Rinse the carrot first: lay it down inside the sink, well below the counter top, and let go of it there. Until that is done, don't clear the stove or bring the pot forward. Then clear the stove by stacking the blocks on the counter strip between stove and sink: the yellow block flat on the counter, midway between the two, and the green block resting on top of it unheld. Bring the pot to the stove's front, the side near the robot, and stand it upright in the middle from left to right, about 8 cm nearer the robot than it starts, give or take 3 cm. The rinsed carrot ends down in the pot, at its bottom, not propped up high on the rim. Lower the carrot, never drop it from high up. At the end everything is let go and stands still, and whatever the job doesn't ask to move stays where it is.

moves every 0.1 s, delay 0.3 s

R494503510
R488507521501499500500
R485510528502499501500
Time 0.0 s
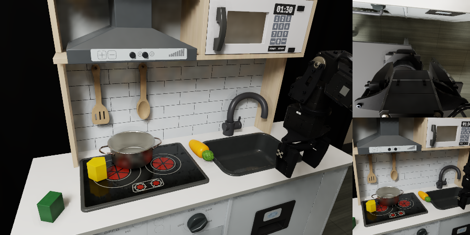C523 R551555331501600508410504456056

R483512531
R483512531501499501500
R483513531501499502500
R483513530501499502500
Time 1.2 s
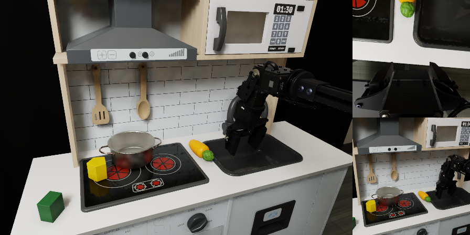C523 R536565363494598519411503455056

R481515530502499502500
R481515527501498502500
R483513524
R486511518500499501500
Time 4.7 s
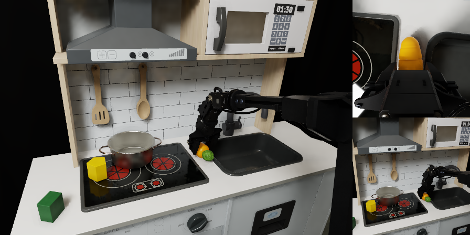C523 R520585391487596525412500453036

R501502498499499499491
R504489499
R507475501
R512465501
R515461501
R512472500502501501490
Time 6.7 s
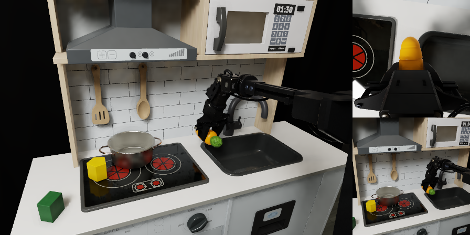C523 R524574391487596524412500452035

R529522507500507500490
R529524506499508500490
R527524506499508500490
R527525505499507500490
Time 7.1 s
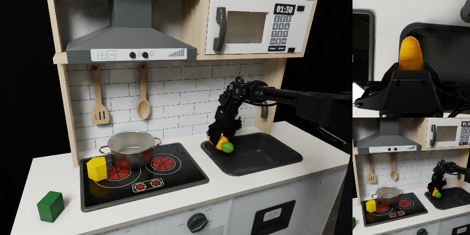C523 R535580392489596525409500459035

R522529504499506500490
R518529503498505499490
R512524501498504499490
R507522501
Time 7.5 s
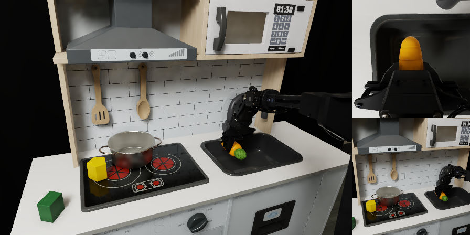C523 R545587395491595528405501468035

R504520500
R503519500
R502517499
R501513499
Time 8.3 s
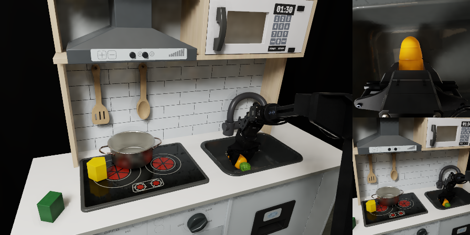C523 R549596396492596528404501471035

R500511499
R500508499
R500507499
R500507499
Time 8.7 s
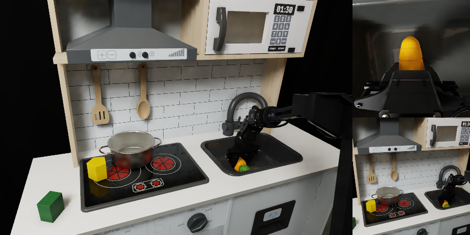C523 R549599396492596528404501471035

R500506499
R500505499
R500503500
hold
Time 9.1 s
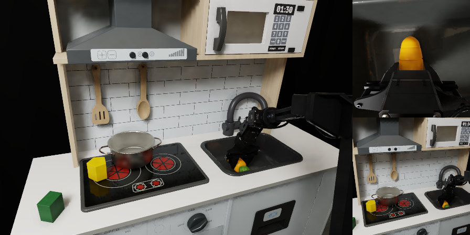C523 R549600396492596527404501471035

hold
hold
hold
R500500500500501500517
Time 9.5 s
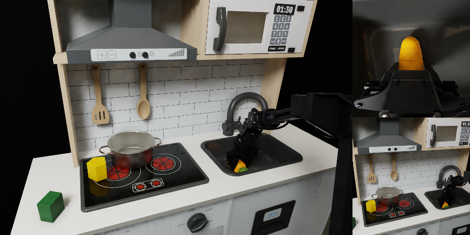C523 R549600396493596527404501471035

R500499500500501500517
R500500500500500500512
hold
hold
hold
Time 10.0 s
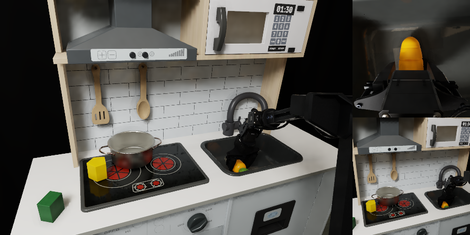C523 R549600396493596527404501471050

hold
R501485499
R502470498
R496465494500501500500
R489461494504502500500
R480467488504503500500
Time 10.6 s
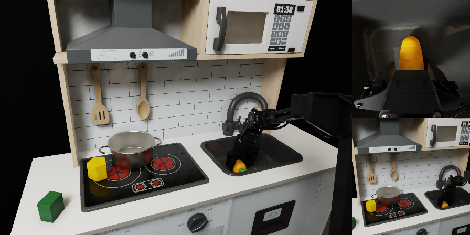C523 R549599394492597523405500470050

R474472484503502500500
R470475483503502499500
R471478483502503499500
R469479485503502499500
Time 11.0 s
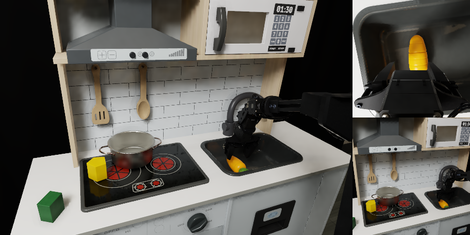C523 R543587392492596528403499477050

R469479487503502499500
R467481486503503499500
R467483487504504500500
R466486486504503500500
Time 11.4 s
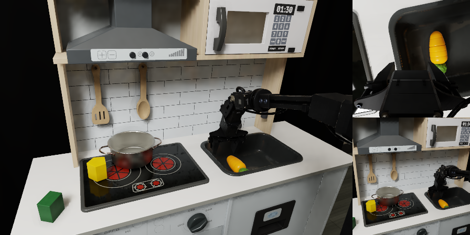C523 R531581386495595530401500484050

R467488486504503499500
R467488486504503499500
R466488486503504499500
R467488486503504499500
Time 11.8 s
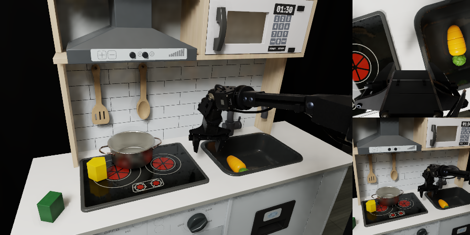C523 R519578381498594534400500492050

R466488486503504500500
R467491486502504499505
R467492487503504498505
R466493486503504498500
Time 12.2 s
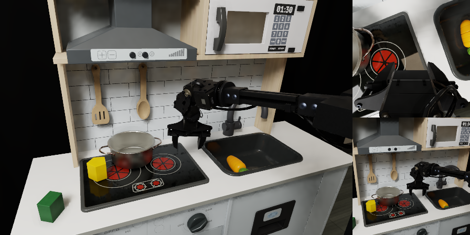C523 R506572376499593538400499500050

R466495486502504499500
R466497486502504499500
R466498487502504498500
R466500487502504498500
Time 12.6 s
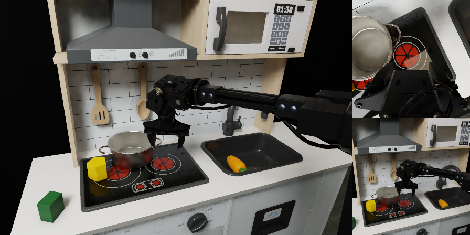C523 R493569371502591541400499508055

R467501486503504499500
R467503486503504498500
R466503486502504498500
R467506487502503499500
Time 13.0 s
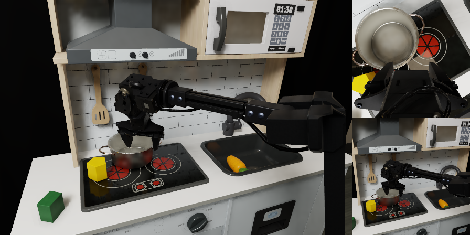C523 R480569366505590543401498516055

R472507489502503499500
R480506491501502498500
R484504493501502498500
R487503494
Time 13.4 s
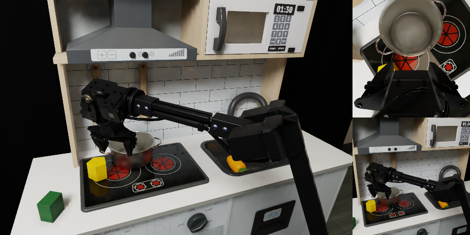C523 R468570362507589544402498521055

R488503495501502499500
R491503496
R494502497
R495500497
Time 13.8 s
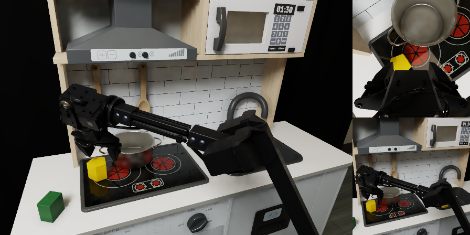C523 R462571359509589544403499522055

R495500497
R494501497502501499500
R494501497
R496500497
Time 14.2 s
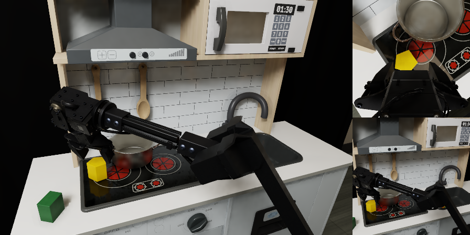C523 R459572359509589544403498523055

hold
hold
R501497500
R501497500
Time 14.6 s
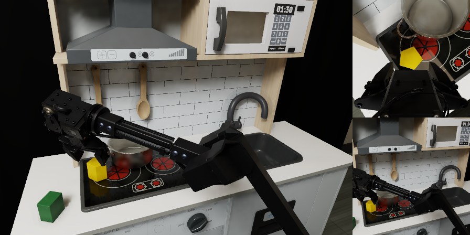C523 R457573358509589545403499523055

hold
hold
hold
hold
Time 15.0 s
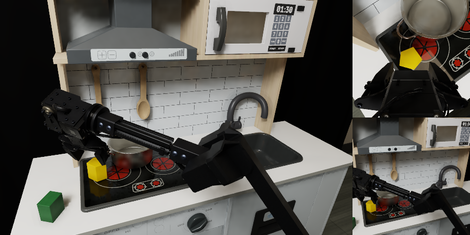C523 R458572358510589545403499523055

hold
R503509507
R505518513
R506520514
R505517514
R504515511
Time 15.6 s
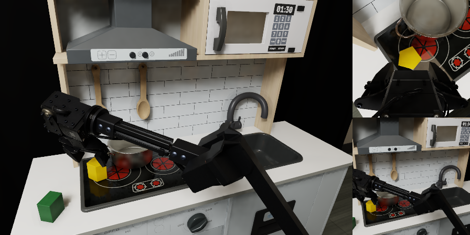C523 R458576358511589545403501523055

R502512508
R501506505500500501474
R501501504500501501474
R501499502500500501485
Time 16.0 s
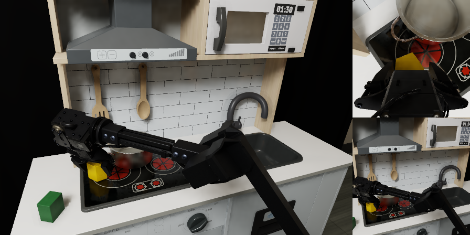C523 R459583362512588545403501523055

R501499502500500501489
R501499502500500501489
R501499502500500501489
R501489502
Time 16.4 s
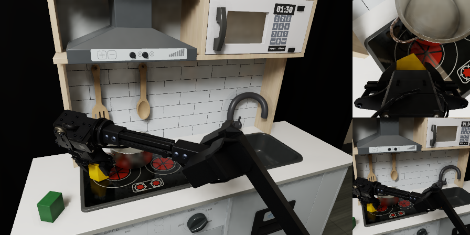C523 R459583362512588545403501524041

R502478502
R505468501
R510464500
R507474500
R502484500
R501494500
R501496499
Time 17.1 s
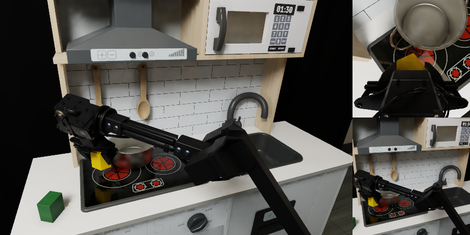C523 R461573363512588545403501524041

R501496499
R501496499
R501496499
R501497500
R500498500
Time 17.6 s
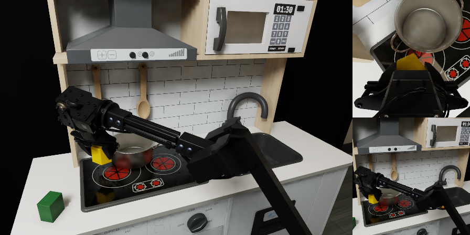C523 R461572363512588545403501524041

hold
hold
hold
hold
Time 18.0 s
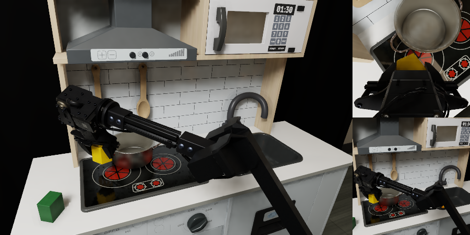C523 R462572363512588545403500524041

R509494502500499500490
R518488505500497500490
R525481508500496501490
R528477510501496502490
R529478510501495502490
R529481510500494502490
R531487511500493502490
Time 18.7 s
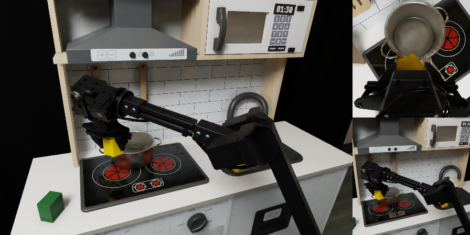C523 R471566366511588546402503520041

R533490511500493502490
R534496511500494502490
R533501512500493502490
R533506512500493501490
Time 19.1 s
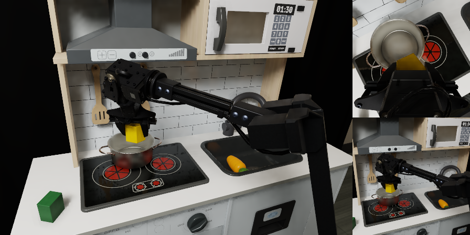C523 R483561370506589546400502509041

R533508513500494501490
R532510513500493502490
R532510513500494502490
R533511513500495501490
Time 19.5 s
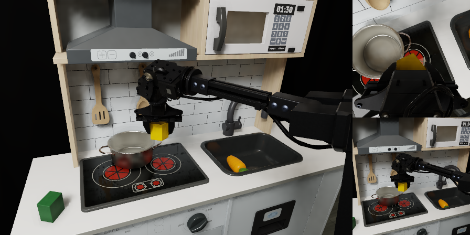C523 R496562374501589546400502497041

R531513514501495501490
R530516514500495501490
R529518513500495501490
R526521512500497501490
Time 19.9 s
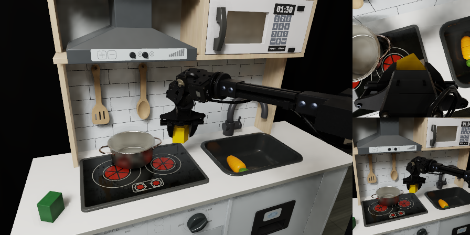C523 R508567380495589546401502487041

R521521510500498501490
R516519508
R511518505500500501490
R506517503
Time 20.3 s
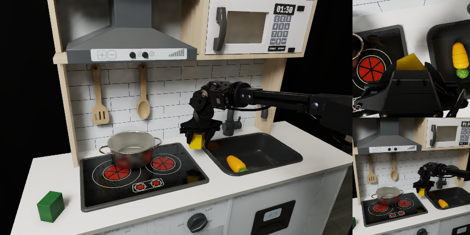C523 R518574384492589546402502479041

R504516501
R503514501499499501490
R502512501
R501512501
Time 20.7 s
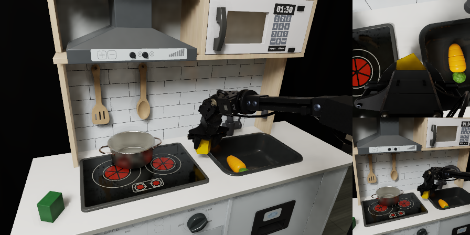C523 R521578386491588547402501479041

R500514500
R500515499
R500515500
R500511500
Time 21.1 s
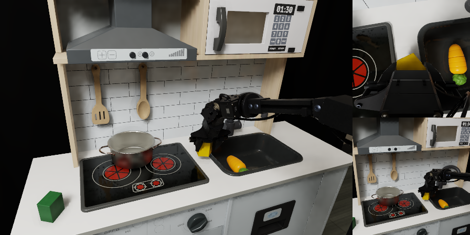C523 R522580386489587547402500478041

R500508500
R500507500
R500507500
R500507500
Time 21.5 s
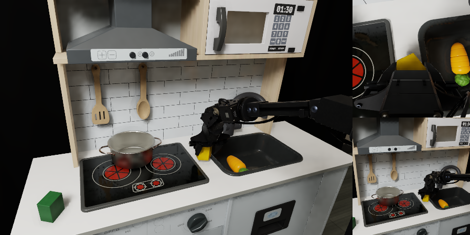C523 R522582386489588547403500478041

R499507500
R500504499
hold
hold
hold
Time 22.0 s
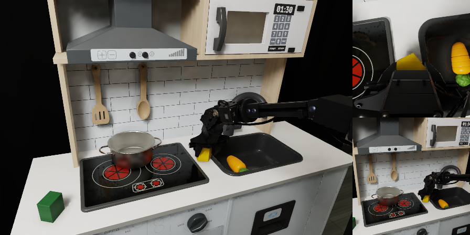C523 R522584386489588546403500477041

hold
R500500500500500500516
R500500500500500500516
R500500500500500500512
hold
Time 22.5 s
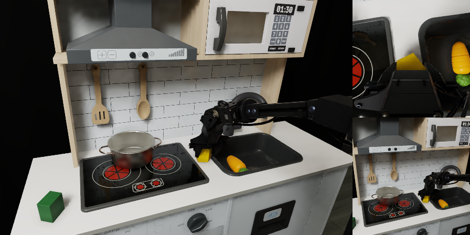C523 R522584386489588546403500477044

hold
hold
hold
R499486496
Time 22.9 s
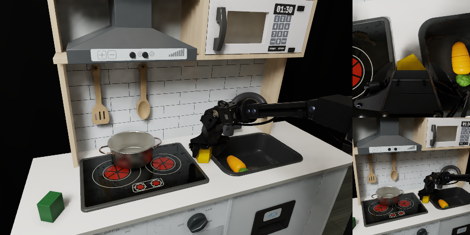C523 R522584386489588546403500477055

R498472492
R496468488500498500500
R493464488502496501500
R484470483502492502500
R478475480502489502500
R473480477501487502500
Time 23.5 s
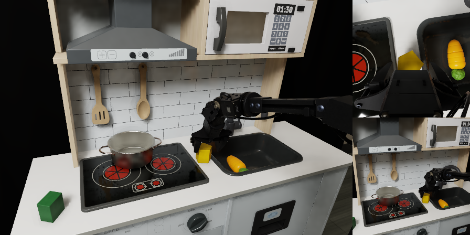C523 R522576383490589545403501477055

R471482476501486502500
R470486476502485502500
R469488477502484502500
R467492478502483502500
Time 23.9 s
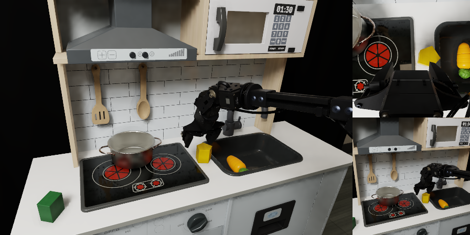C523 R512570376482588544407500462055

R466496480501483502500
R466498480501482502500
R466499480501481502500
R467501480501482502500
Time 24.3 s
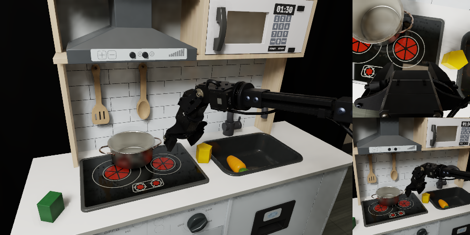C523 R501568368472587540418499443055

R467503481501482502500
R466504480501481501500
R466503480501482501500
R466503480501483501500
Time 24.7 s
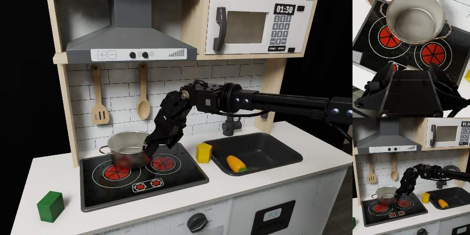C523 R489568361460586533435499424055

R466504480501483502500
R467504480501483502500
R467504481500484501500
R468503481500486501500
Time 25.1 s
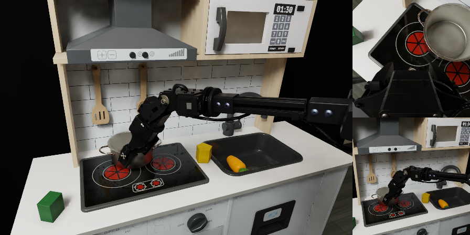C523 R476569354452584524455499411055

R472505483500489500500
R479505486500492500500
R483503488500493500500
R485501490500494500500
